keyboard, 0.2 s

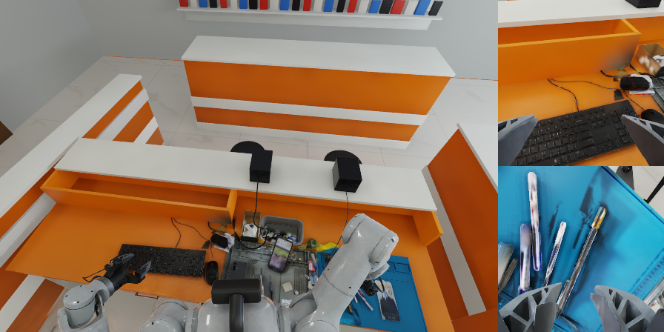R 415 1161 297, -5 99 -9, -88 -9 -47, 34. L -456 978 349, 30 58 76, 93 -1 -36, 79. Camera 1229, -1 76 65, 100 2 0

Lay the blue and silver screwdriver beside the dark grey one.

R> d55 f21 s27 q3 l4
